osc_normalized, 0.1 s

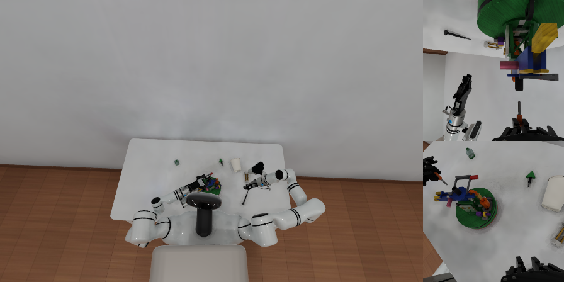R 301 -249 151, 10 44 -89, 68 -68 -26, 19. L 322 -17 219, 49 -87 -3, 87 49 -3, 8. Camera -149 -22 1473, 50 0 -86, 1 -100 1

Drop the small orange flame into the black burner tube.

[0.000, 0.000, 0.000, 0.000, 0.000, 0.000, 0.36, 0.003, -0.001, -0.023, 0.002, -0.025, 0.000, 1.00]
